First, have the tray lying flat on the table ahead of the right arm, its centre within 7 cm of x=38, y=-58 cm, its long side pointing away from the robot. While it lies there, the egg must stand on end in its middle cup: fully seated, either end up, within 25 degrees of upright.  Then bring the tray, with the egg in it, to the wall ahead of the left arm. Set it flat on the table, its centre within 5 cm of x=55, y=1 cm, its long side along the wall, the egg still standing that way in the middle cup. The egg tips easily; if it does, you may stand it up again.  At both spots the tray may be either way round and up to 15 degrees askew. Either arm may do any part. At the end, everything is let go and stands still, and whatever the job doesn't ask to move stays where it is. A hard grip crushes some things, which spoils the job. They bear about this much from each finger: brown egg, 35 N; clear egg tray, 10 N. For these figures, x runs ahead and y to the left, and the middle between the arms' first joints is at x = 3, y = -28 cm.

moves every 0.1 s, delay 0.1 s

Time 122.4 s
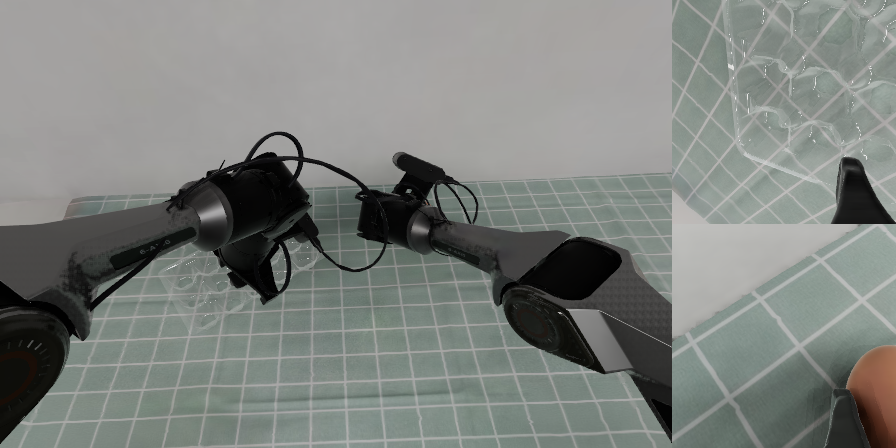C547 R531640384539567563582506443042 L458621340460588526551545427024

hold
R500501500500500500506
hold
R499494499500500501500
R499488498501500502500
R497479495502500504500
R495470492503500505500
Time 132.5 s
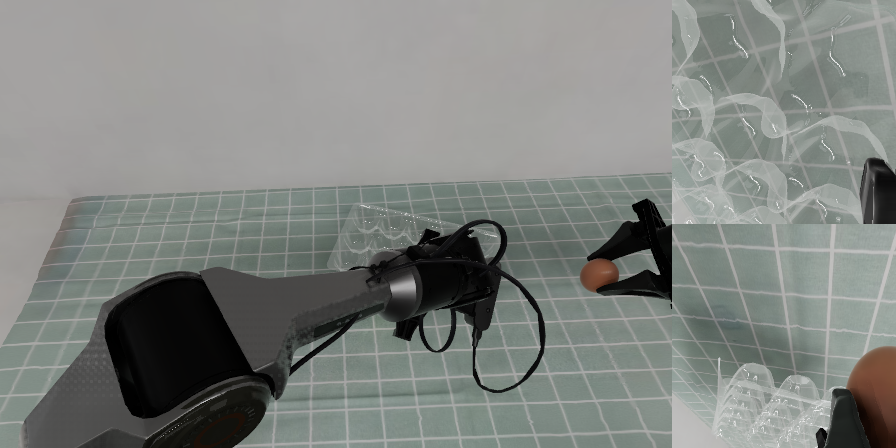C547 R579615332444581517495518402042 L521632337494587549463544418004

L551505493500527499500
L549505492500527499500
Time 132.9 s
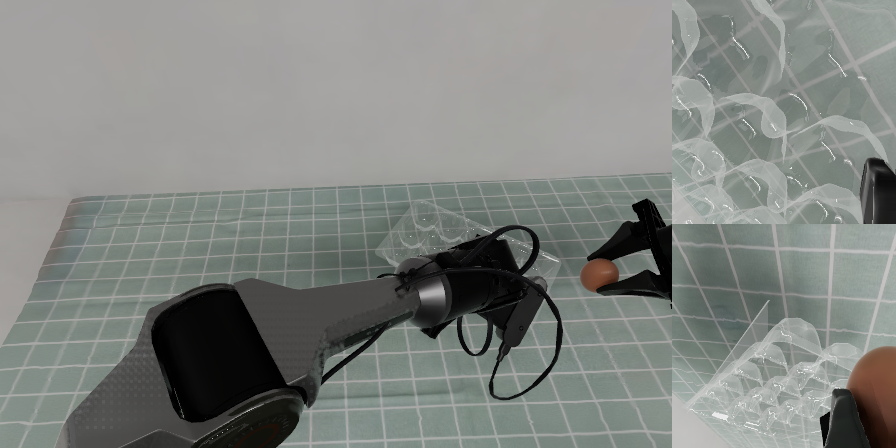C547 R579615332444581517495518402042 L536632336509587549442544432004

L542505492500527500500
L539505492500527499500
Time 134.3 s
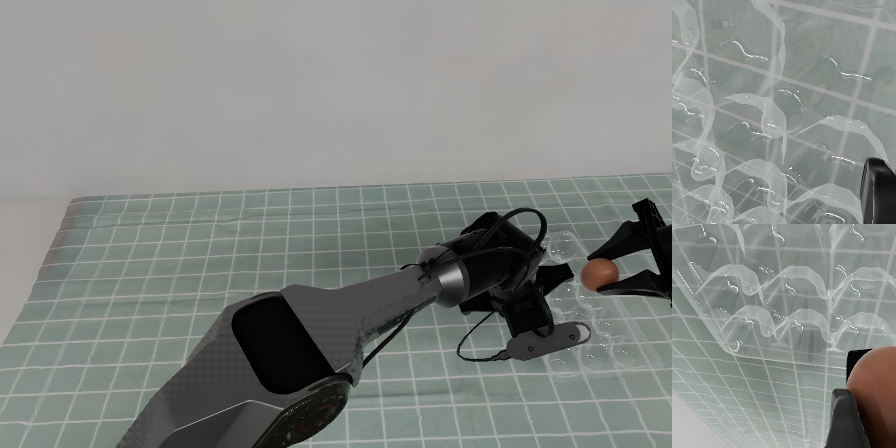C547 R579615332444581517495518402042 L560637332541588524410543493004

L505508500
L504506499
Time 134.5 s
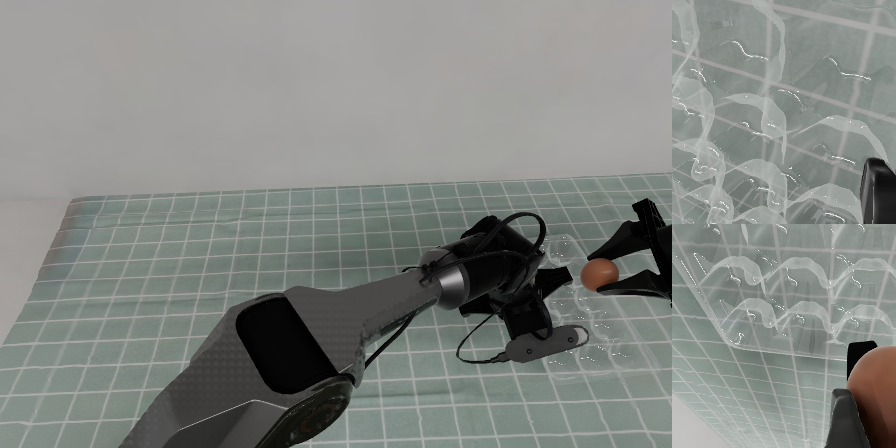C547 R579615332444581517495518402042 L560638332541588524410543493004

L504506499
L503506499
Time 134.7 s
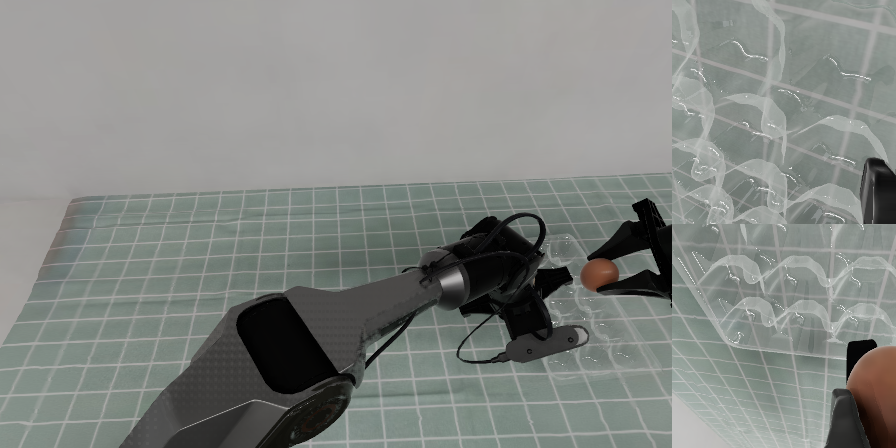C547 R579615332444581517495518402042 L561639332541588524410544493004

L503506499499500499509
L503506498499500499509
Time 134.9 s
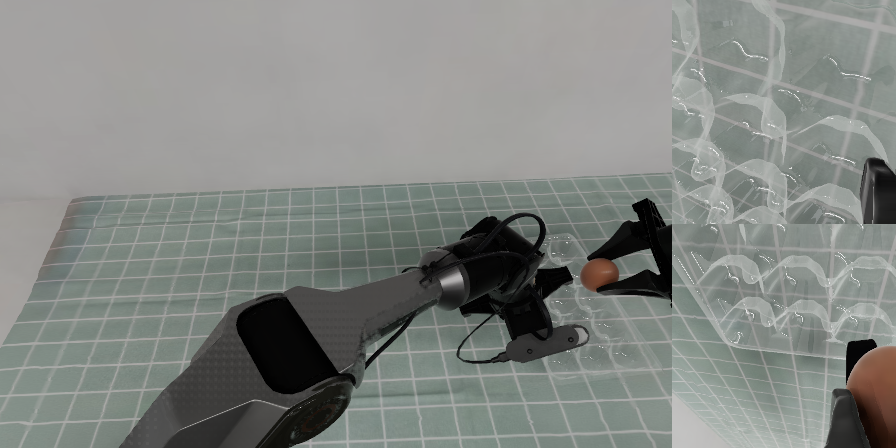C547 R579615332444581517495518402042 L561639332541588524410544493006

L502506499500500499516
L502504499500500500512
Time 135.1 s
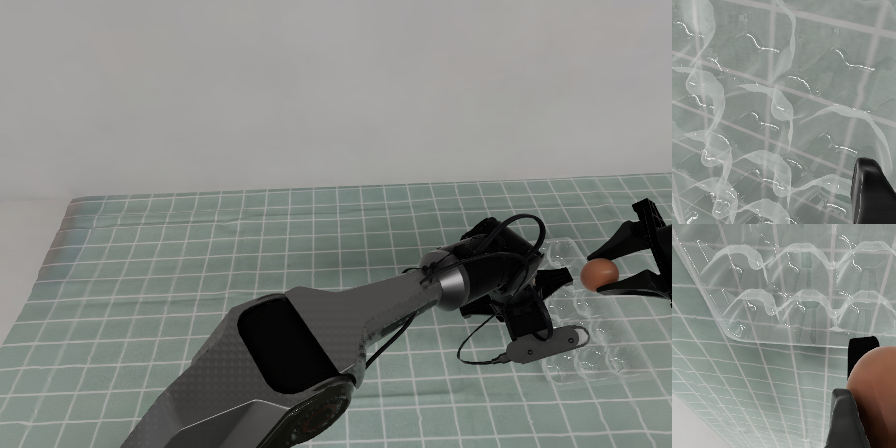C547 R579615332444581517495518402042 L561639332542588524411544493015

L495492496500500500506
L489480492
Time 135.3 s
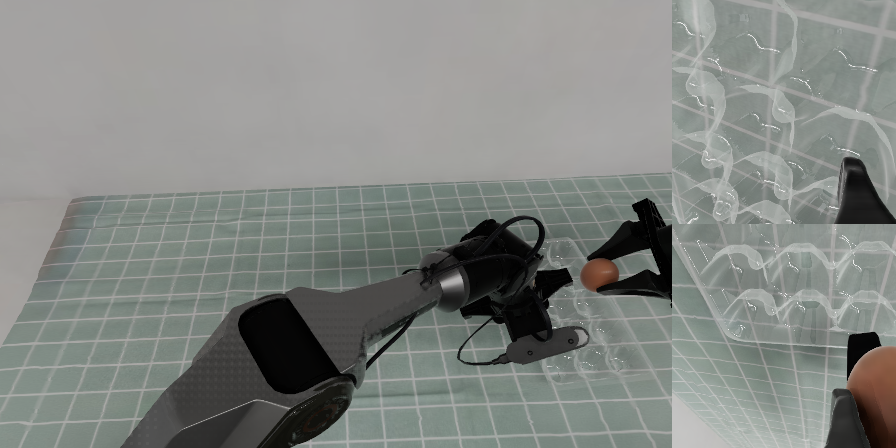C547 R579615332444581517495518402042 L561640332542588524411544493023

L476464488
L467452487500498498500
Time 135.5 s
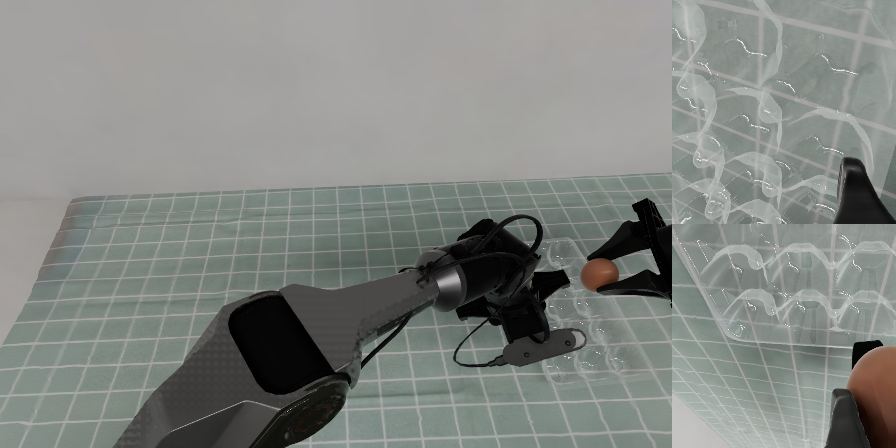C547 R579615332444581517495518402042 L558637330541588523410543493023

R500507500499500502500 L462462491499496497500
R500514500498499503500 L461477495498494497500
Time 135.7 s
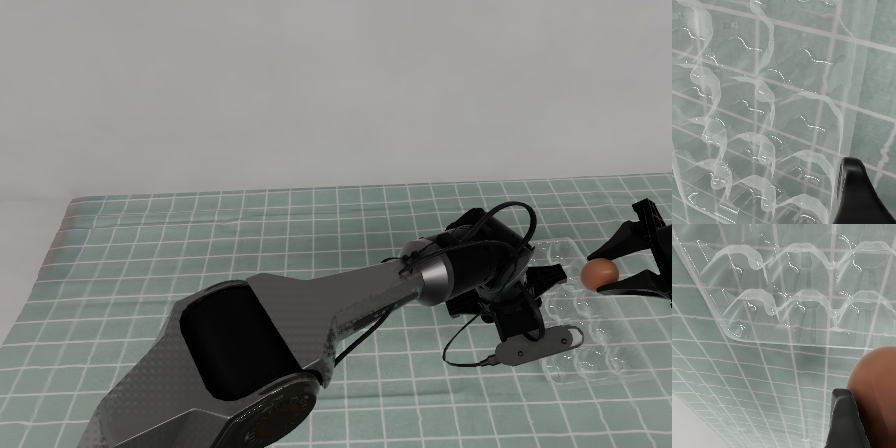C547 R579615332444581517495518402042 L553630327541588523410544492023

R500517499497499503500 L473491500498495498500
R500518499498499502500 L486496501499497499500
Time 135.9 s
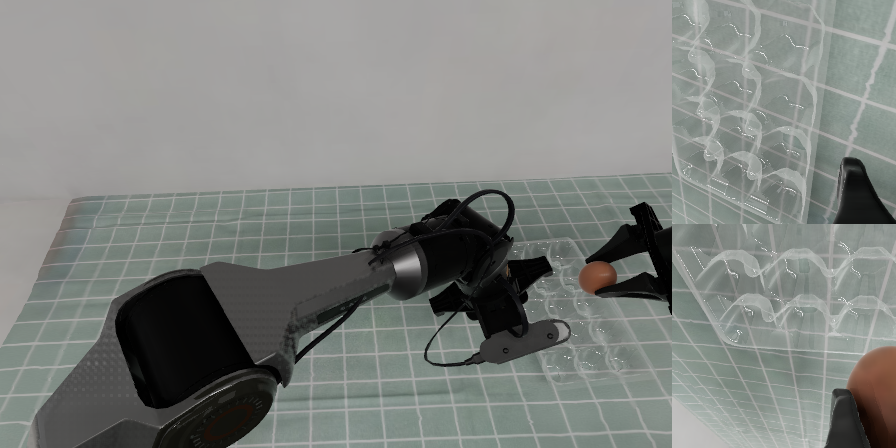C547 R580617332442580516495516401042 L547626326542588523411545489023

R500512499 L495496502
R500507500 L499496500
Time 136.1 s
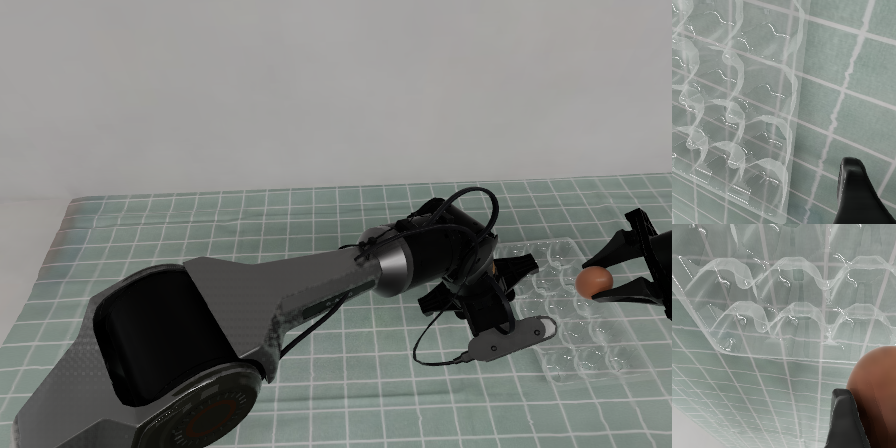C547 R579620332441579514497515401042 L545627327541588523412545487023

R501504500 L499496500
R501503500 L499496500
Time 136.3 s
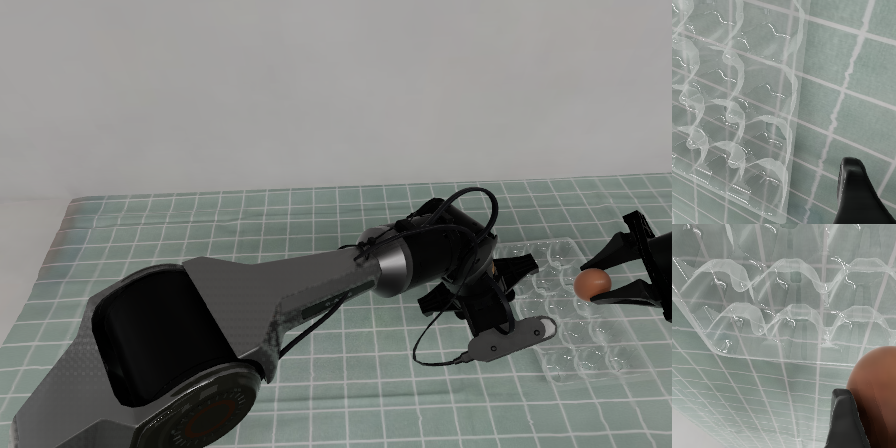C547 R579620332440579514497515401042 L545627327541588524412545487023

R501503500 L499496501
R501503500 L500497501
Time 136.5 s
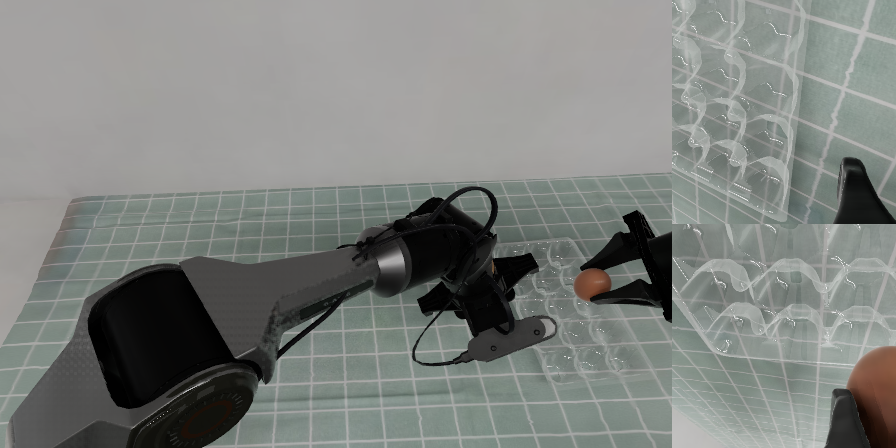C547 R579620332440579514497515401042 L545626327542588524412545487023

R501503500
hold
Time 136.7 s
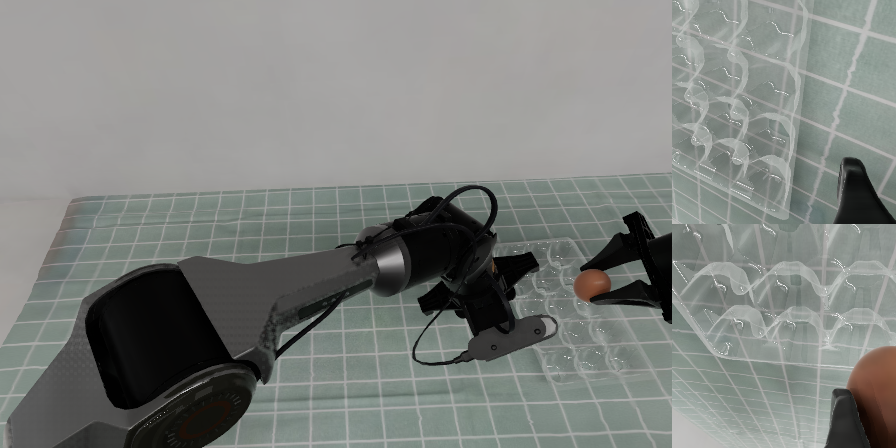C547 R579621332441579514496515401042 L545626327542588524412546487023

hold
hold
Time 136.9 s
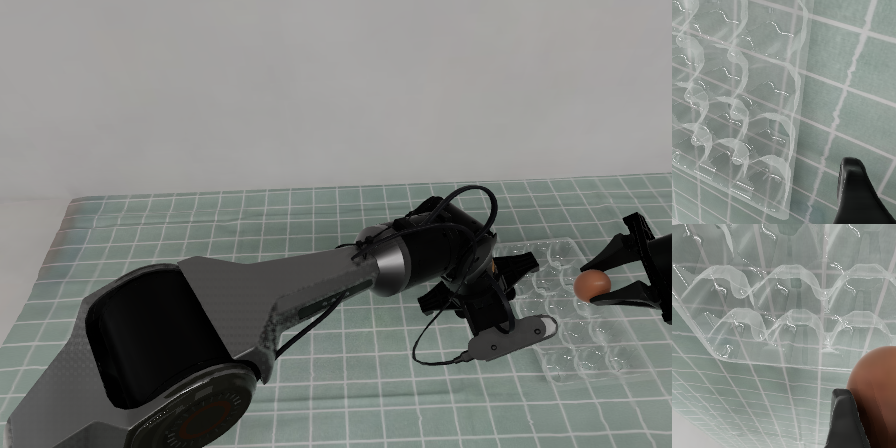C547 R580621332441579514496515401042 L545626327542588524412546487023

hold
R496504503498499500500
R492507506497498499500
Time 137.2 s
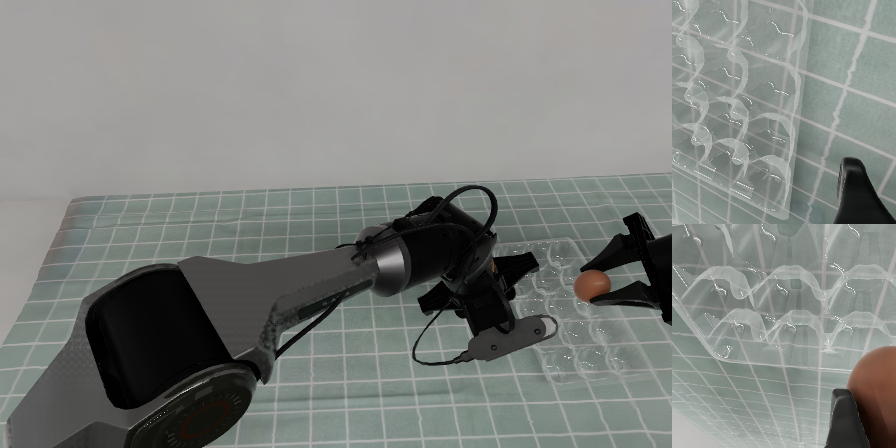C547 R580621332441579514496515401042 L545626327542588524412546487023

R490513508495496498500
R490517508494495497500
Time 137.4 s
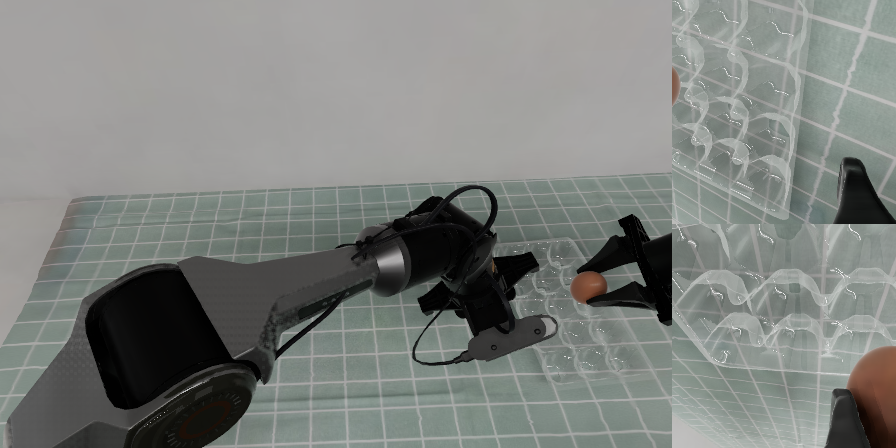C547 R578623333440579512497513401042 L545626327542588524412546487023

R493520506495496497500
R496520503497497498500
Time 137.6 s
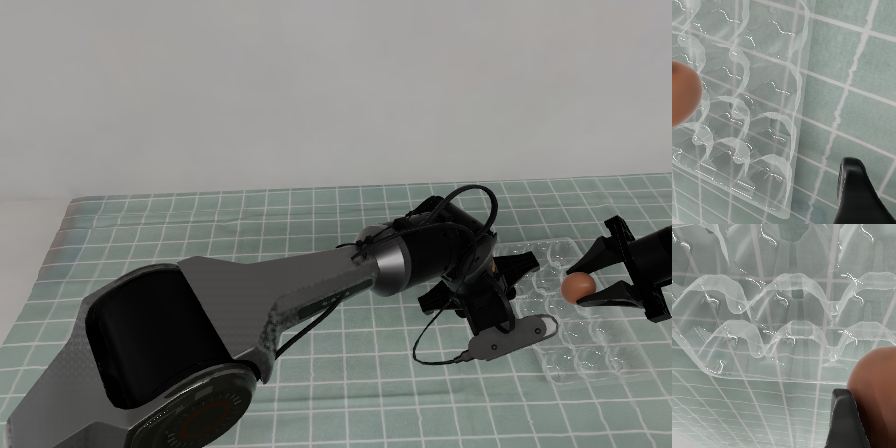C547 R577626334441580508499510400042 L545625327542588524412546487023

R498514502
R499512502
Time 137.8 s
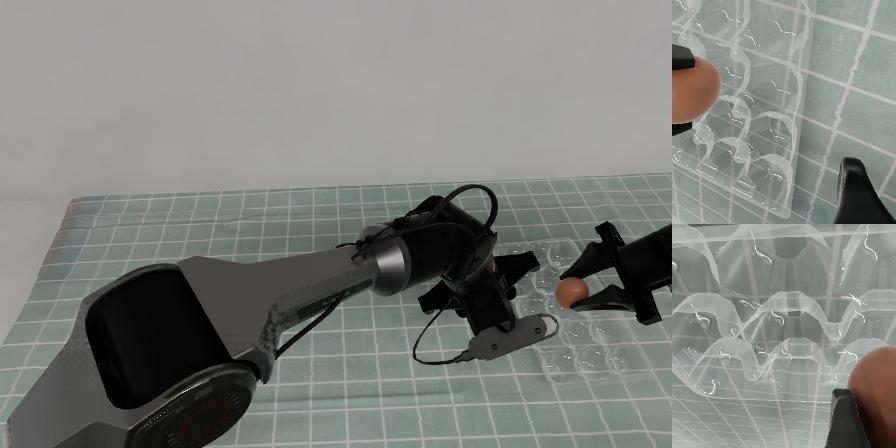C547 R576629334441581506500507400042 L545625327542587524412546487023

R498510501
R498510500
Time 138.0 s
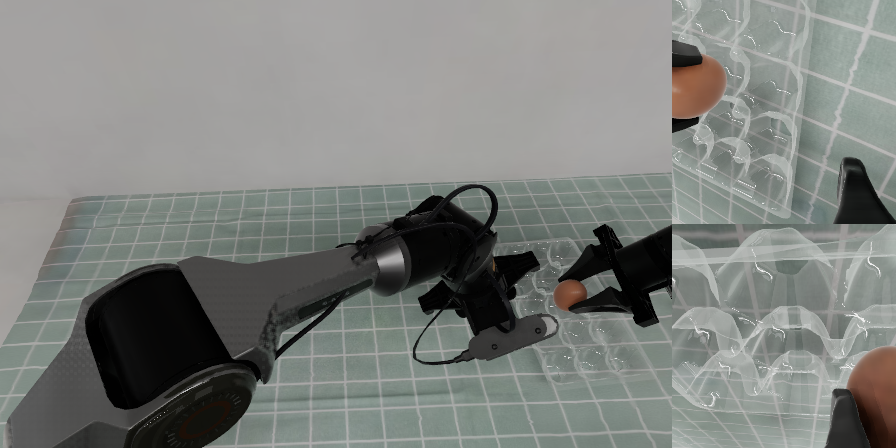C547 R577631334442581506500507400042 L545625327542588524412546487023

R497509499
R496508499
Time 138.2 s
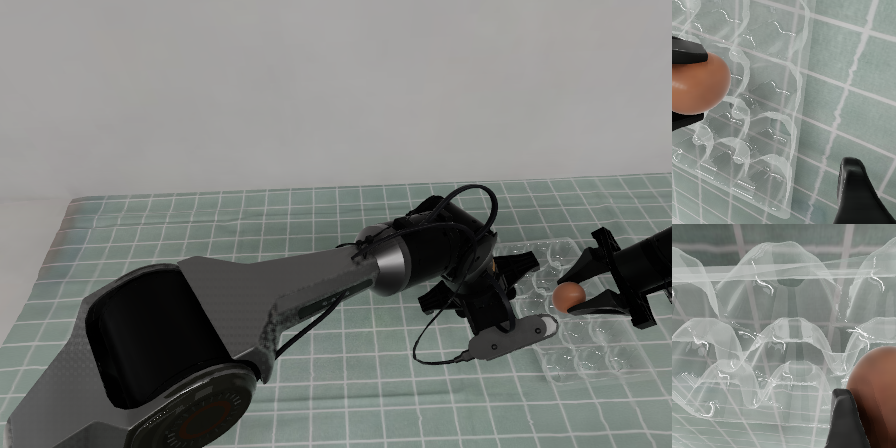C547 R577633335442581506500508400042 L545625327542588524412546487023

R496506498
R495505496
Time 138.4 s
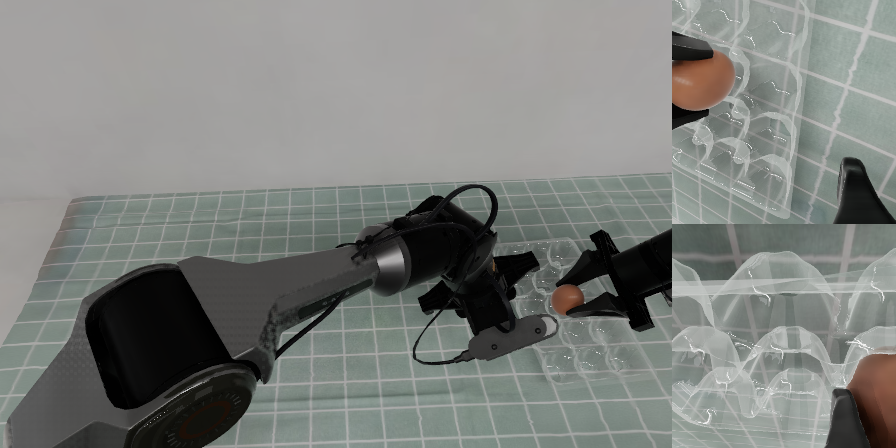C547 R577634334442581506500508400042 L545625327542588524412546487023

R495504496
R495503497
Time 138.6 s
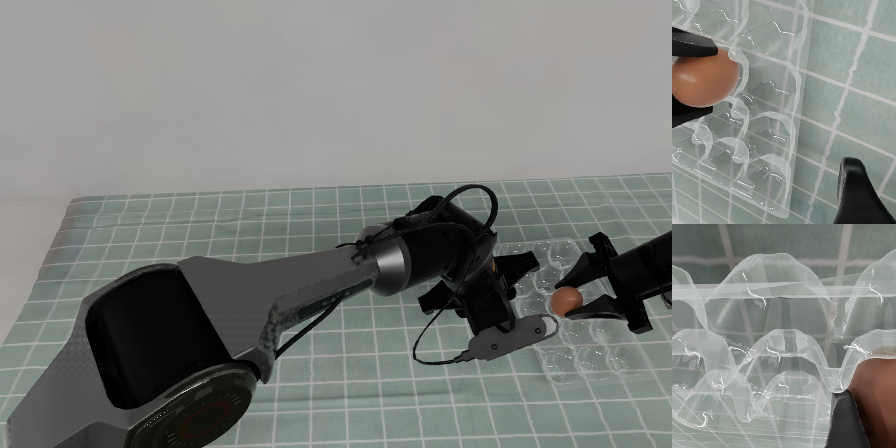C547 R576635334442581506500508400042 L545625327542588524412546487023

R496502499
R496501499
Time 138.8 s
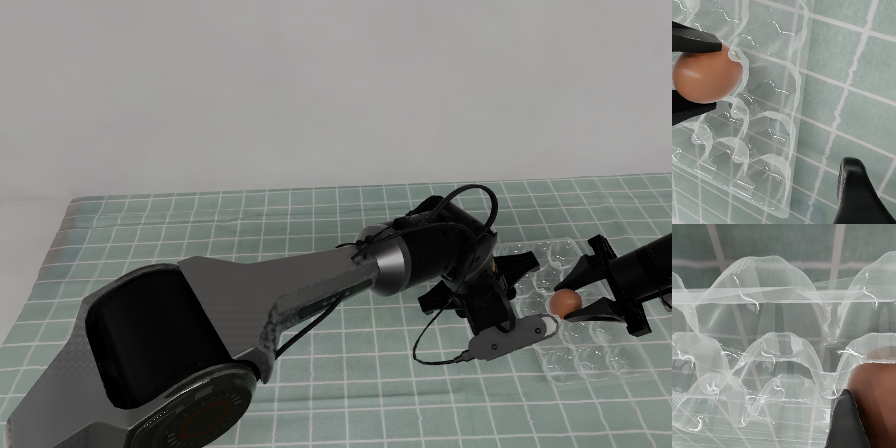C547 R576635333442581506500508400042 L545625327542588524412546487023

R497500499
R497500499
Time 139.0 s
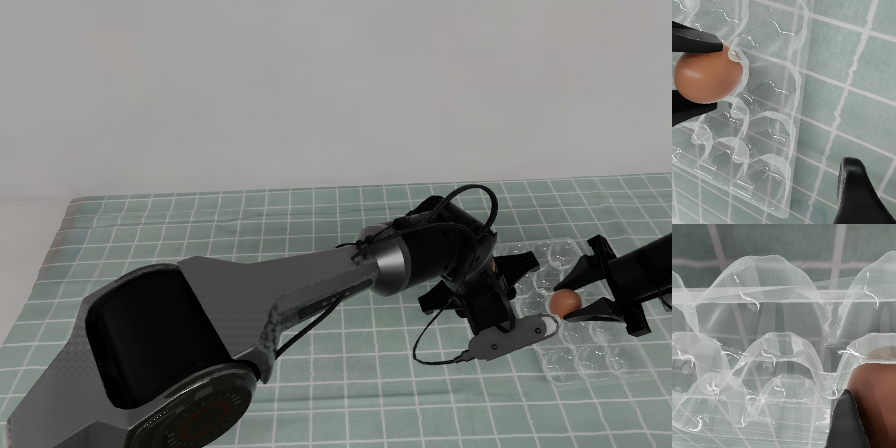C547 R576635333442581506500508400042 L545625327542588524412546487023

R497500499
R497500499
R498500499
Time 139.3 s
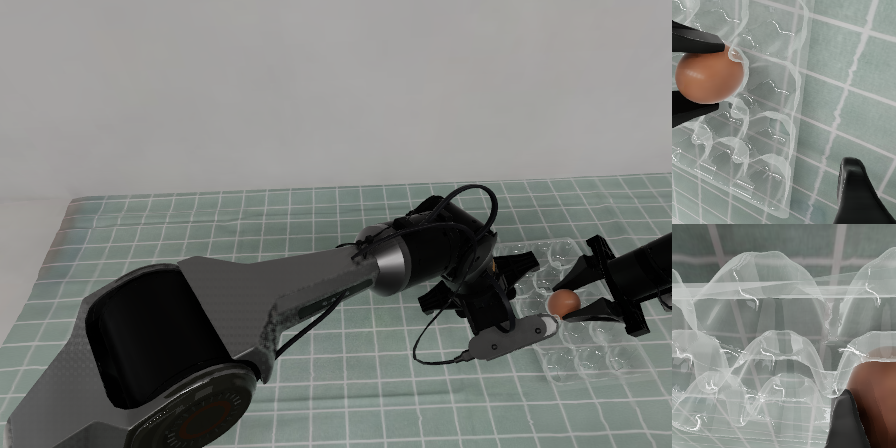C547 R576635333442581506501508400042 L545625327542588524412546487023

hold
hold
